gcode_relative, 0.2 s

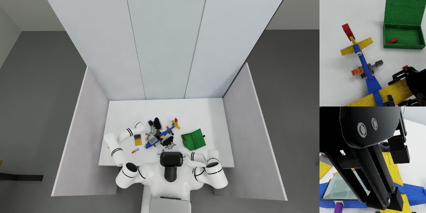R 326 29 63, 52 37 -77, 58 -81 1, 50. L 336 57 158, 5 -43 -90, -96 -27 7, 49. Camera -90 41 1522, 46 2 -89, 0 -100 -2

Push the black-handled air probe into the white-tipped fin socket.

T1 G91 G1 X0.0 Y0.0 Z0.0 A0.0 B0.0 C0.0 S8.1
T2 G91 G1 X-32.0 Y12.7 Z19.1 A-1.6 B-0.5 C-5.4 S50.1
